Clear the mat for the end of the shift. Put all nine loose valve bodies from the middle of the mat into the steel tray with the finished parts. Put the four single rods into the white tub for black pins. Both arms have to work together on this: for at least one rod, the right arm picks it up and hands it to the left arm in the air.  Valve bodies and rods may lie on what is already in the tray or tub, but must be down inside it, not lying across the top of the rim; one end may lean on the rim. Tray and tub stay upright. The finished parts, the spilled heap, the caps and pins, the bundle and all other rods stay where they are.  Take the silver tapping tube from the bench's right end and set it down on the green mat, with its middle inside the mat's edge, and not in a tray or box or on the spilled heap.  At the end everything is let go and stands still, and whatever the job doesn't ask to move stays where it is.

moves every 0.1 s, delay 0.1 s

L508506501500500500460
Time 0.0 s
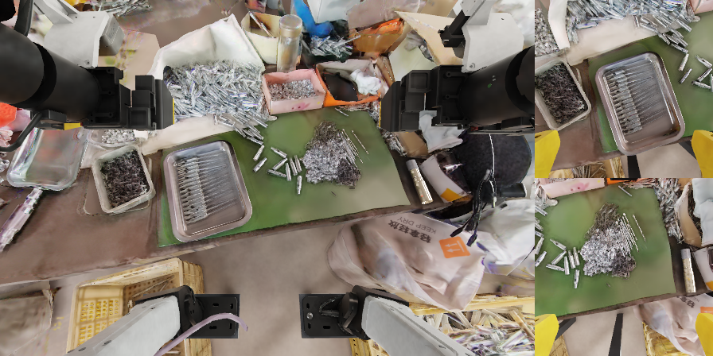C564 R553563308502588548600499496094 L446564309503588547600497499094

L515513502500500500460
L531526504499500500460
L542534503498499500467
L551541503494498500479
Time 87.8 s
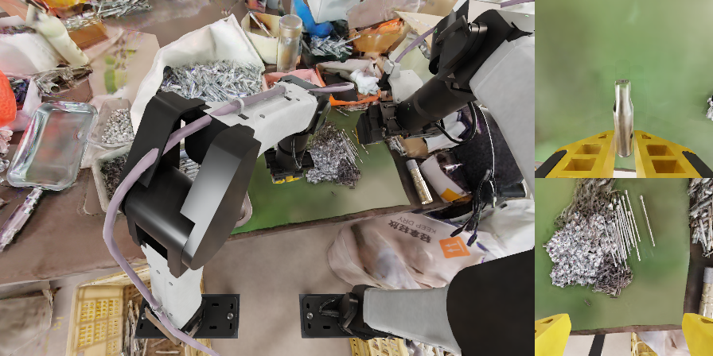C564 R558599326498596527599499513075 L504628312495600492598506520011

R512571523482484495494 L442479472507495496500
R515562525487484495494 L444481473507495496500
R516544520494488495494 L453486479508496496500
R515532514498492496494 L462491485508497497500
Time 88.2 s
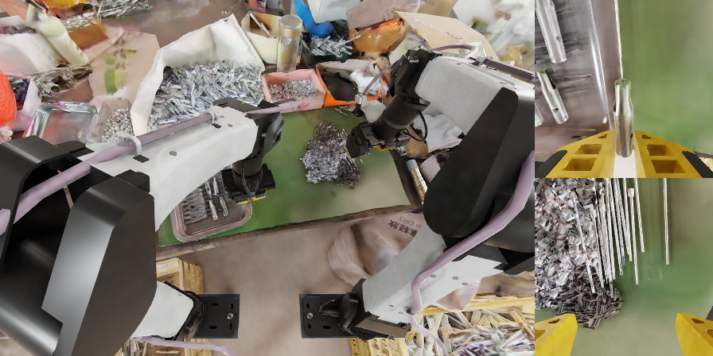C564 R561624332497600505596501527066 L483626298497600492596505527011

R511515508500495497494 L475504493507498497500
R507507504500497498494 L482514497506499497500
R506504501500498499494 L490516501505500498500
R506504501500499499494 L496513504505500498500
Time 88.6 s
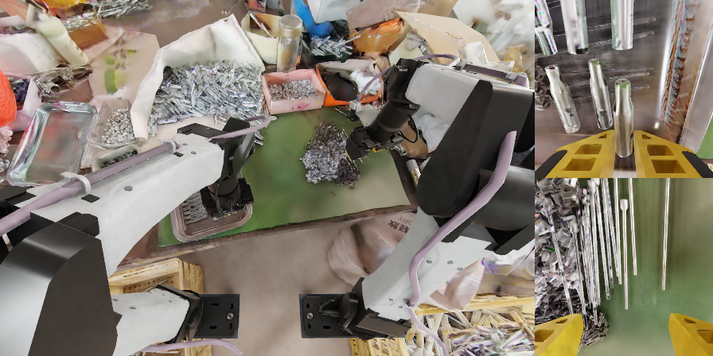C564 R562629334499600505595499532057 L474631293498600494595504530011

R506504500499500499494 L500503508506500498500
R505504500499500499494 L499499507504499499500
R504504500499500499494 L499495506503499499500
R503503500499500499494 L500494509504499499500
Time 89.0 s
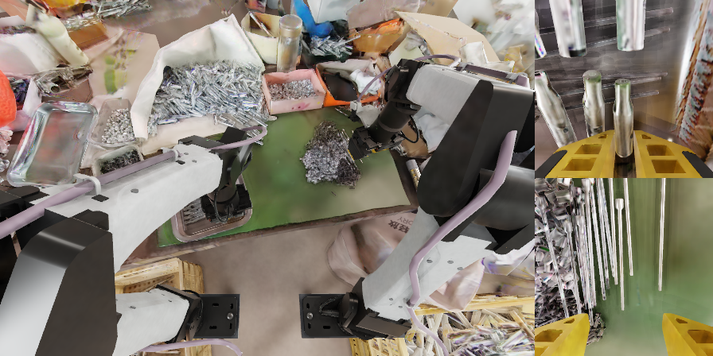C564 R563630334499600505595499533048 L474635292499600495596503529011

R502501501500500499494 L500493509504499499500
R501500502500500500494 L500493509504499499500
R501499502501500500494 L500493509504499499500
R500499502501500500494 L500494508504499499500
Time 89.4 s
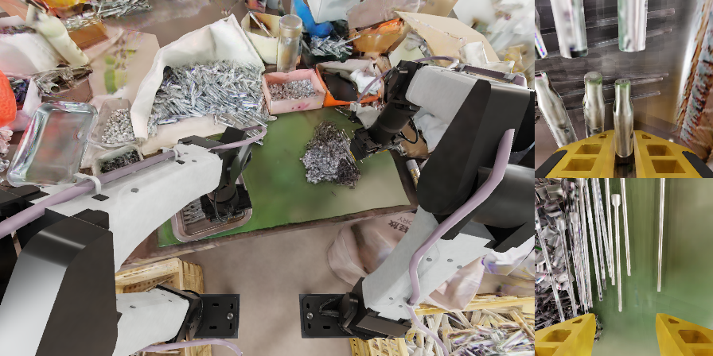C564 R564631334500600504594499533039 L474635292498600495596503529011

R500498501501500500494 L501494508504499499500
R500498501500500500494 L502494507503500499500
R499498501500500500494 L502494506503500499500
R500498501501500500494 L502495505
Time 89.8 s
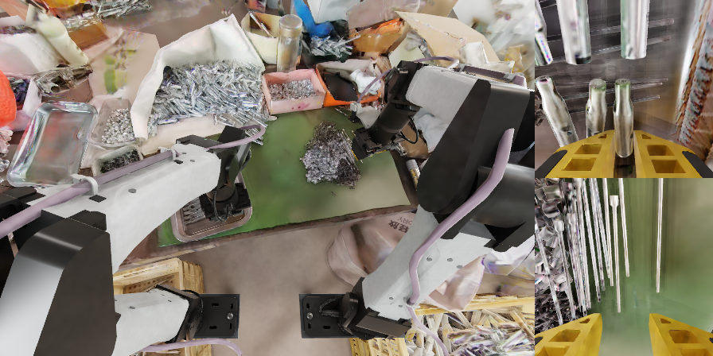C564 R564631334500600504594499533031 L473634293499600497596502530011

R499499499500500500494 L501497503
R499500499500500500494 L501499501
R499500499500500500494
hold
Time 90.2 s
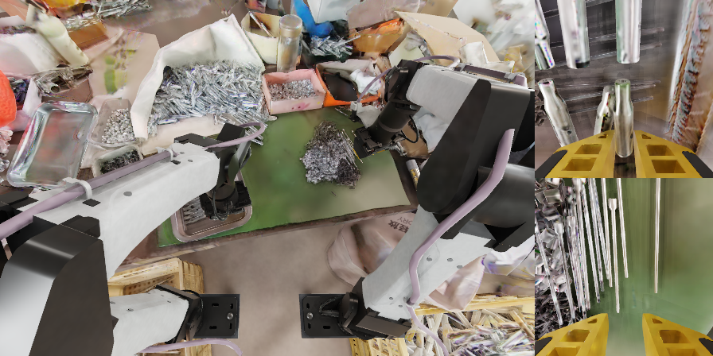C564 R564630335500600505594498533021 L474633294499600499596501530011

hold
hold
hold
R500504498499500501500 L500492500500500500514
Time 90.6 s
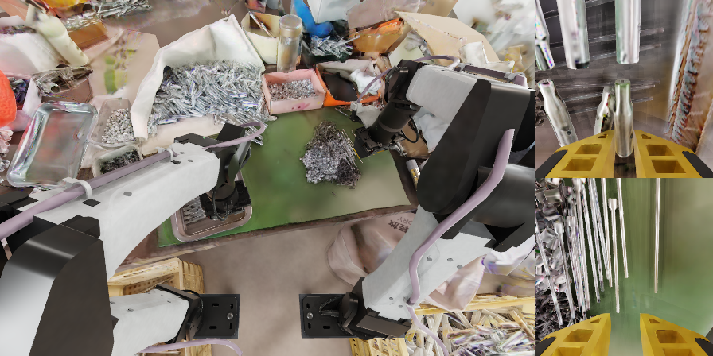C564 R564630335500600505594498533019 L474633294499600499596501530011

R500508497497500501500 L500484500500500500506
R500513496496500501500 L500469501
R500518494495500501500 L500460499
R499520494494500502500 L500463500
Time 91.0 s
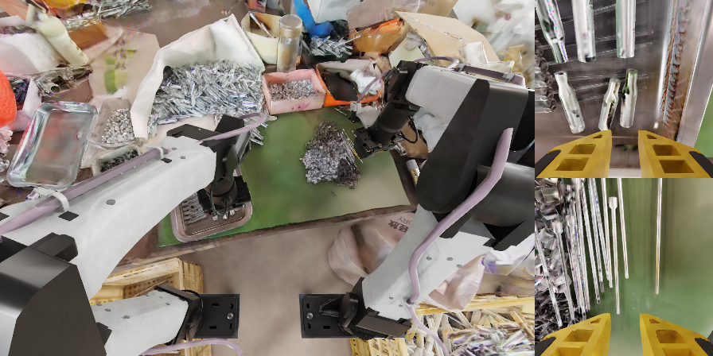C564 R564631335500600504594499533019 L474628295500600500596501530018

R499520493494500502500 L500471501
R499517494495500502500 L499486499
R500512495496500501500 L499495498
R500509496497500501500 L499500497
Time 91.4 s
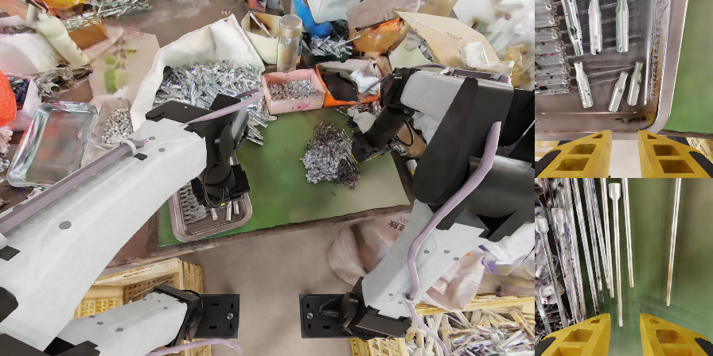C564 R564635334499600500594501533019 L474617296500600502595499530018

R500508496 L498501496
R500507497 L498501496
R500507496 L498501496
R500507497498500501495 L499501498
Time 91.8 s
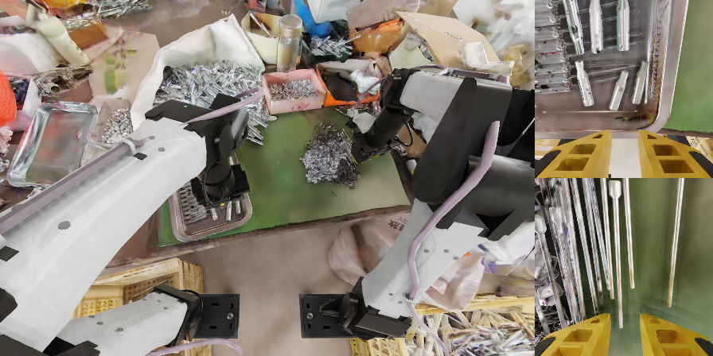C564 R563636333499600499594501533019 L474617295500600501595500530018

R500505497498500501495
R500503498499500500494
R500502498499499500495
R500502498499499500495
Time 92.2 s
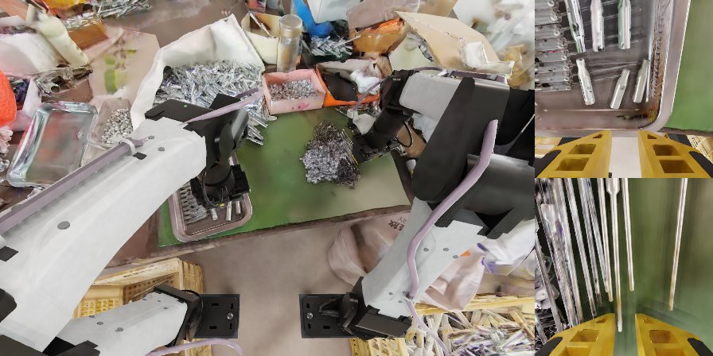C564 R564637333499600499595502533011 L474616295500600501596500530018

R500502498499500501495
R499502498499500501495
R498502498
R498502498
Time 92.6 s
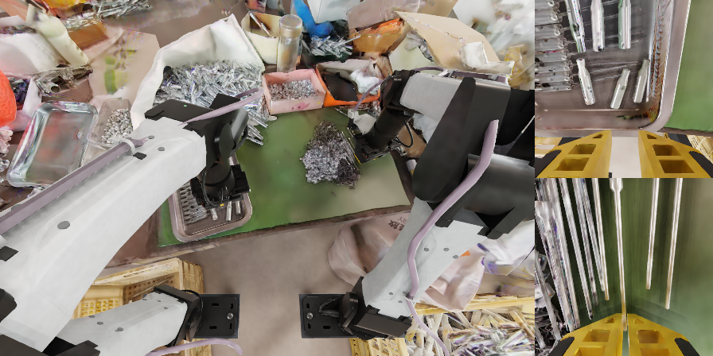C564 R564637333499600499594501533001 L474616295500600500596500530018

R498502498
R498502499
R498502499
R498502499
R498502499
R498502499
R498502499
R499496501501500500500 L503498507500500499510
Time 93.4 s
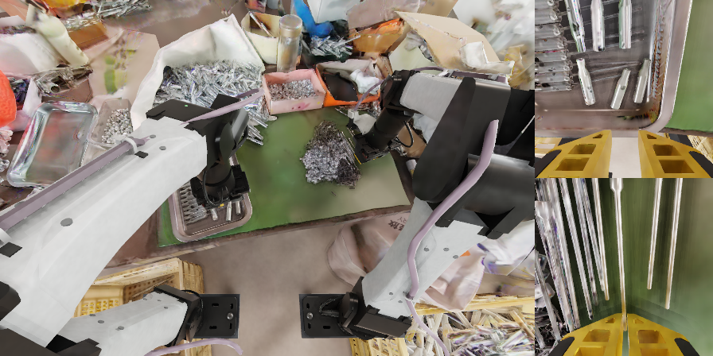C564 R564637333499600499594501533001 L474617295500600500596500530018

R499489503503500499500 L506496515500500499510
R500480505506500499500 L513492532503501489506
R501471508509500498500 L519489544505502479500
R501463509511500497500 L526485554508504466500
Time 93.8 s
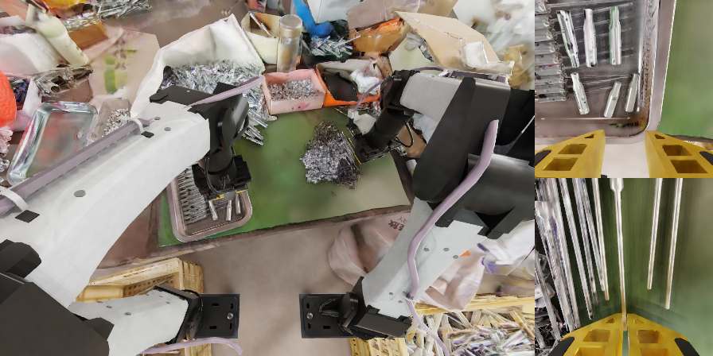C564 R564637333499600499594501533001 L475615302503600501595497531027

R501456510513500497500 L535482560510507457500
R494446508511500499500 L540480559511510451500
R487441505508500501500 L544478558511511447500
R466447506504502512500 L546481548511511447500
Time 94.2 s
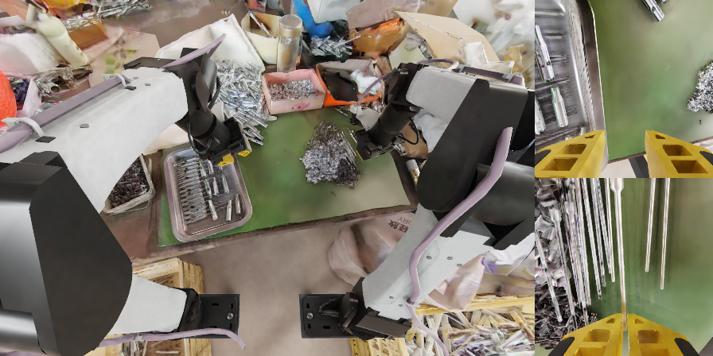C564 R563631332498600500594502533001 L480612324540591513587458527028

R448451511503504521500 L546482539511511449500
R426457510501506531500 L543487521507509461500
R413464508498507537500 L539490510503507473500
R406470505494508541500 L528491500500505483500
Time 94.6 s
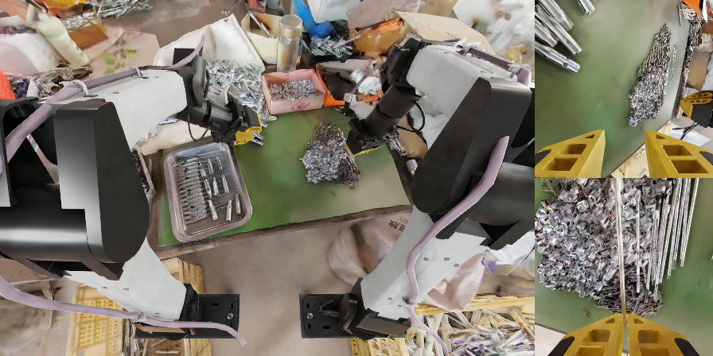C564 R548620329476597493592525530001 L490611339573565519564424514028

R402473503492508543500 L519495494497503489500
R404472502491509544500 L514498492497503492500
R405469501490509544500 L512499493497502494500
R422471498491507536500 L511500493497502495500
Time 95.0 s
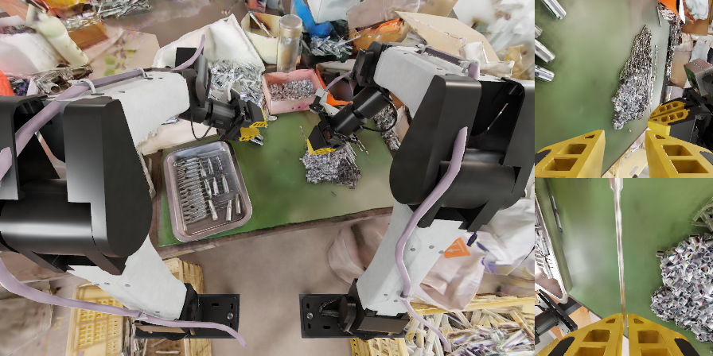C564 R524618328444581485578558521001 L493609340578559519558420512028

R438476497492506528500 L511501493497502495500
R463480500496505517500 L509502493497502496500
R480483502499504510500 L506503494498502497500
R490487502500503506500 L502503496
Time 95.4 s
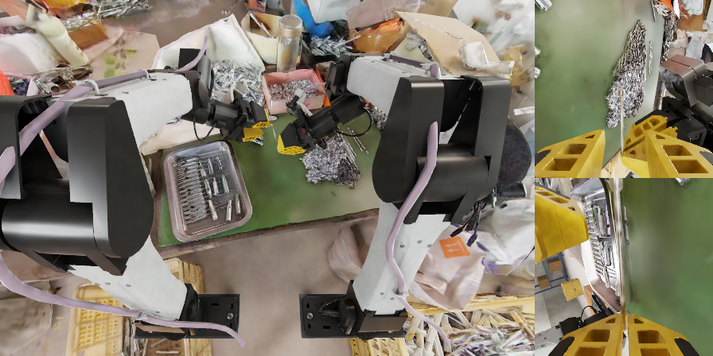C564 R504613327422559481558581510001 L495609339580557518556418512028

R493490501501501503500 L501502498
R494491501
R495491501
R495492501
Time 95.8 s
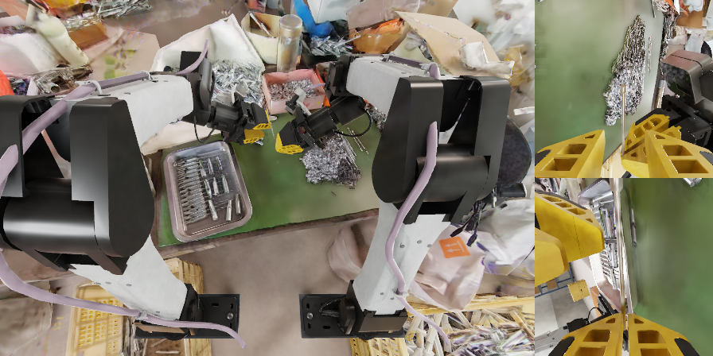C564 R502612327419556481555583507001 L496609338581556516554417513028

R496493501
R498493501
R500494501
R500494501
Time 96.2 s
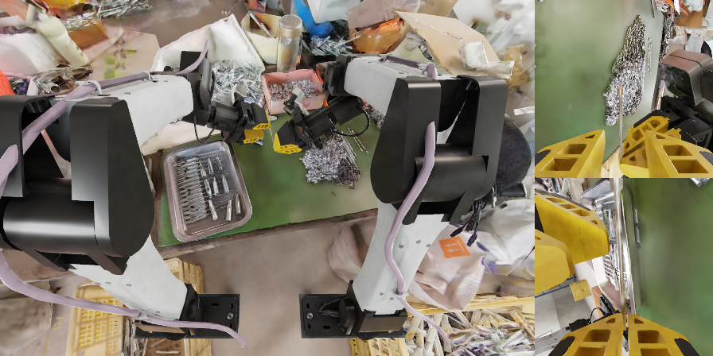C564 R501612327419555481555583507001 L496609338581556516554417513028

R500494501
R500494501
R500495501
R500496501
R500498501
hold
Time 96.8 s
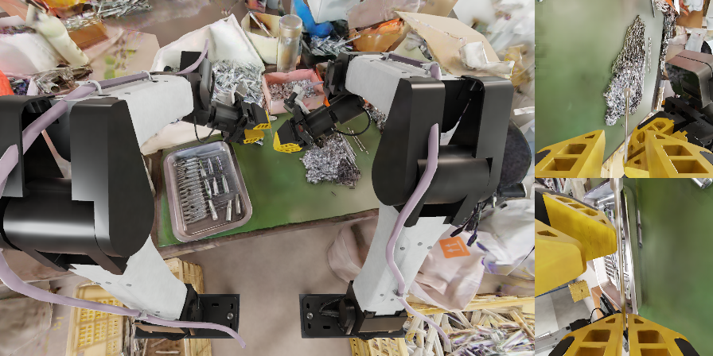C564 R501610327419555482555583508001 L496609338582556516554417513028

hold
L505505501
L511509502
L516513502
L516514502496498501500
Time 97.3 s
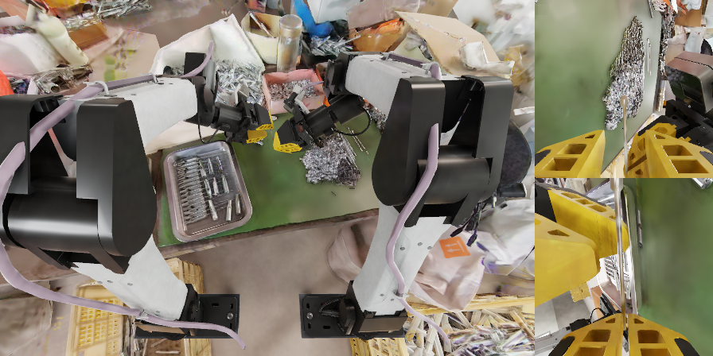C564 R501610327419555482555583508001 L498611339582555517554416508028

L509510501495497501500
L503505500495496501500
L498501501497497501495
L498500502498497500495
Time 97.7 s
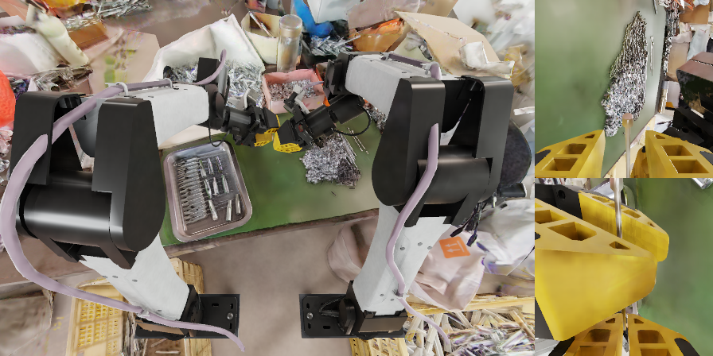C564 R501610327419555482555583508001 L502614339582555516555417510028

L498499501498498500494
L498499501498498500494
L498499501498498500494
L499499501499498500494
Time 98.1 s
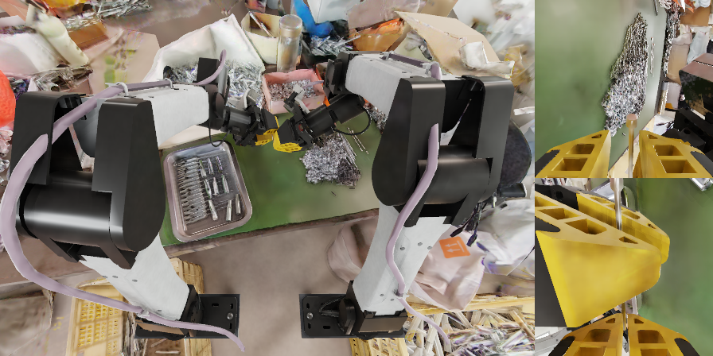C564 R501610327419555482555583508001 L502614339582556516555417511018

L499499501499499500494
L499499500500499500495
L499498501501500501495
L499499501501500501495
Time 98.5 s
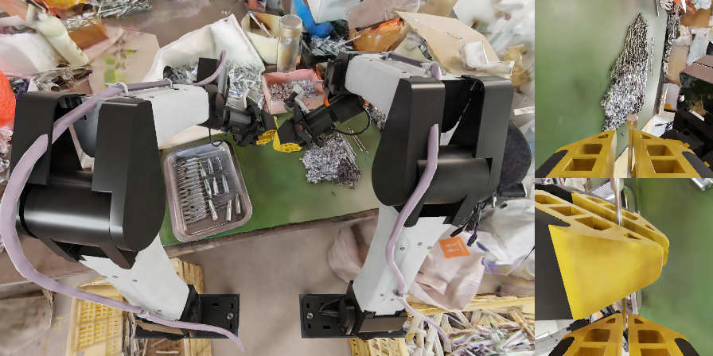C564 R501610327419556482555583508001 L502614339582556516554417513010

L498499501501500501495
L498500501
L498500501
hold
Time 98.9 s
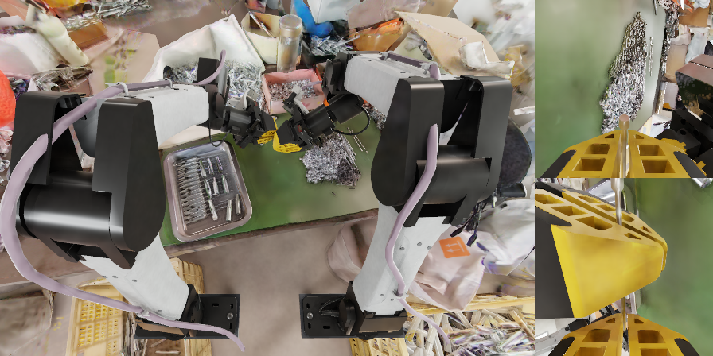C564 R501611327419556482556583509001 L502614339582555516554416513003

hold
R500498500500501502521 L499500501501500501507
R500498500500501502521
R510494502500500501512 L500498501
R522492504 L502495500
R542497511504498491500 L494491498
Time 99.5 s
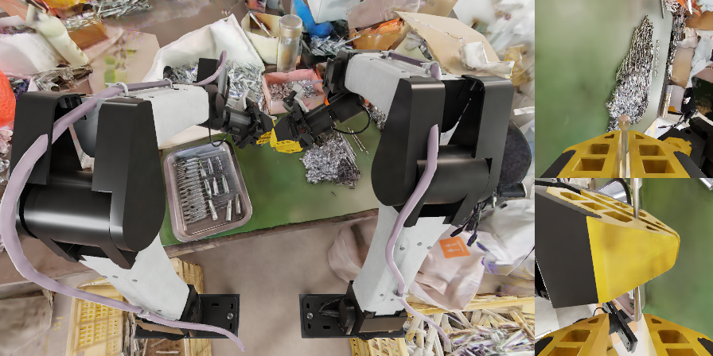C564 R501608327418554482554584508021 L501615339580558517556418513003

R558509516507497482500 L485487496
R573527517509494470500 L464485495502501498500
R583542516508492462500 L447482496505500498500
R590549515506491456500 L434483496507500502500
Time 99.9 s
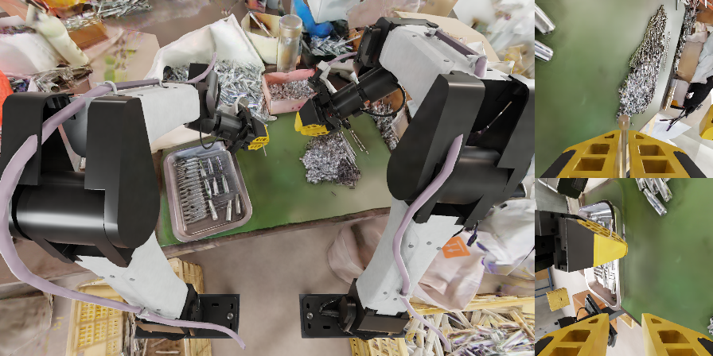C564 R518603334426567491565573520021 L493616335579560512557421521003

R594550515505492453500 L429486496508500507500
R595549514505492452500 L427491497508500515500
R595547513505493452500 L424497496505499523500
R586549507503494456500 L421502494501498527500
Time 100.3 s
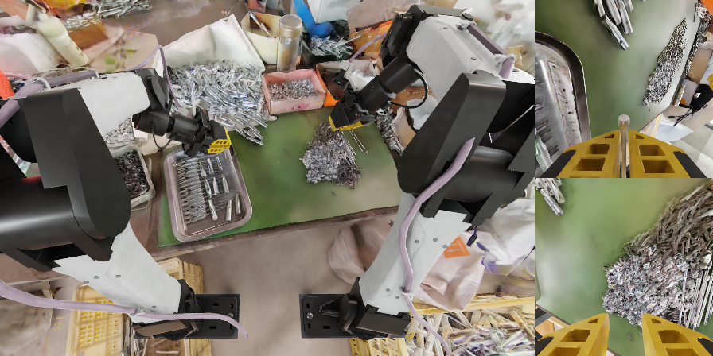C564 R542611343460592502587537533021 L470614331574566513562426527003

R577552499500495460500 L418505492499497530500
R559553485493497471500 L416507491497496531500
R545546481491498481500 L414508488494496531500
R531533483492500488500 L413508487492495531500
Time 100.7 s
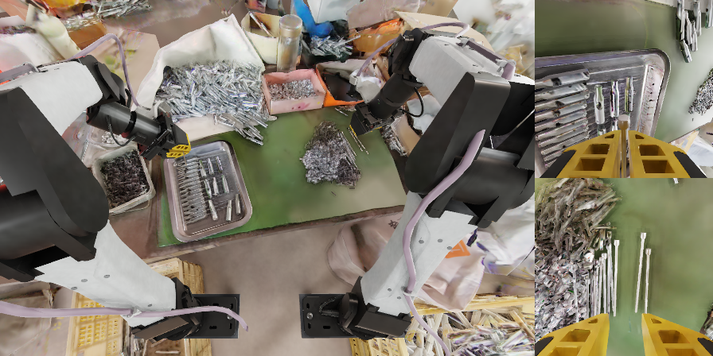C564 R561623348491599511592504539021 L445615327552585513578447533003

R520526484492500492500 L412511486490494531500
R512522484491501494500 L414515484488493530500
R510520485492501495500 L416516482487493529500
R509520486492501496500 L428517484488494526500
